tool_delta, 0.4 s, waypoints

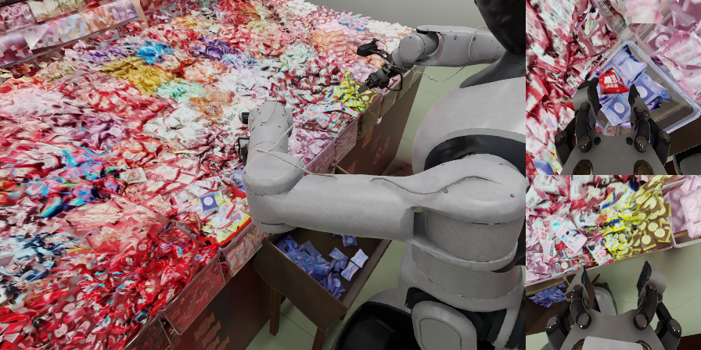R 383 618 1115, -35 82 46, 80 0 60, 90. L -19 708 816, -17 88 44, 98 11 17, 48. Camera 882, 0 69 73, 100 0 0

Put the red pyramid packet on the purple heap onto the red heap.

R500500500500500500499 L494464444504501491458
